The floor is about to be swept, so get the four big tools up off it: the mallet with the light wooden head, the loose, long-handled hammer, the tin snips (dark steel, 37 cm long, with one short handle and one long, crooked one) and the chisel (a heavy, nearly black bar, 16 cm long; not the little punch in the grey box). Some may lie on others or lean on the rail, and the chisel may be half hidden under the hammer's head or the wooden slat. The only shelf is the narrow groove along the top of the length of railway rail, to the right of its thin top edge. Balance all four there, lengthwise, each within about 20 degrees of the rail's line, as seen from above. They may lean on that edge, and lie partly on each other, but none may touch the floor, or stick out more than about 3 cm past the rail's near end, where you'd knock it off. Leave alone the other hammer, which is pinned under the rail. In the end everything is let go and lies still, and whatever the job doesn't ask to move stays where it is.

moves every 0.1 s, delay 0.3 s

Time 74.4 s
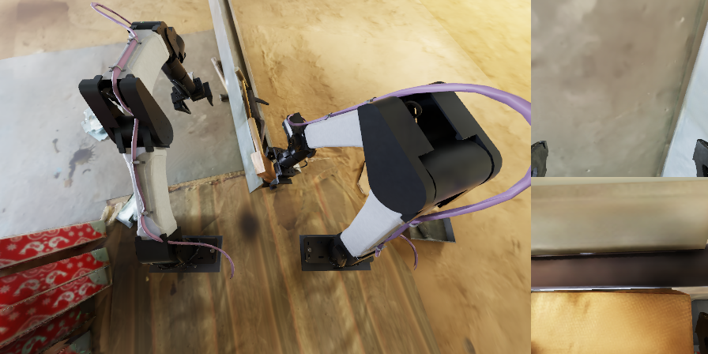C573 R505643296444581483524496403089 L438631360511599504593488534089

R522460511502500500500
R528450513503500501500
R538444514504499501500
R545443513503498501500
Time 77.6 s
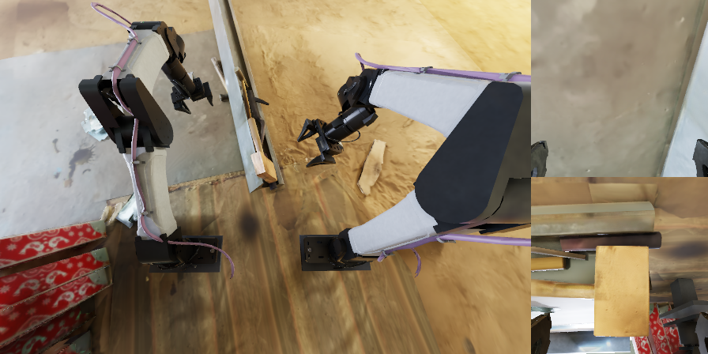C573 R532616304443581484523497403089 L438631360511599504593488534089

hold
hold
hold
hold
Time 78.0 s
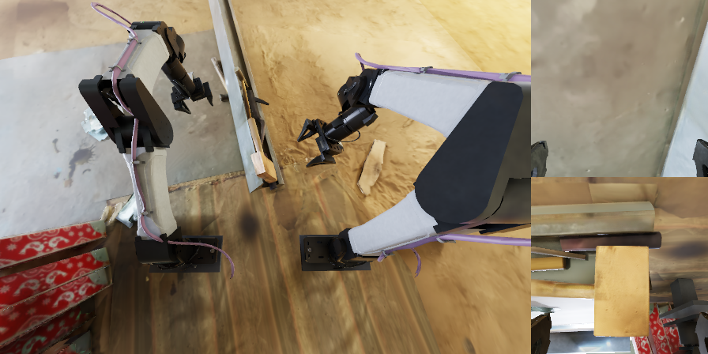C573 R532616304443581484523497403089 L438631360511599504593488534089

hold
hold
hold
hold
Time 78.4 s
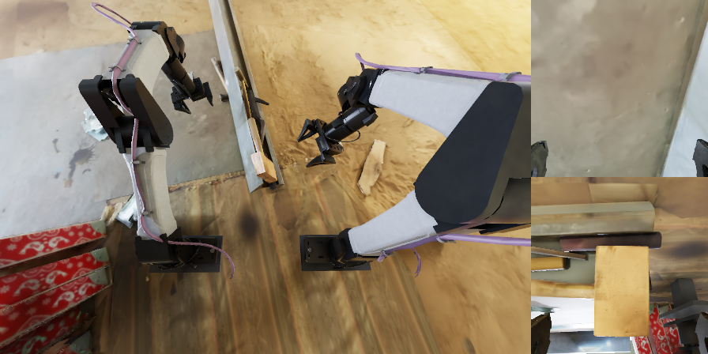C573 R532616304443581484523497403089 L438631360511599504593488534089

done
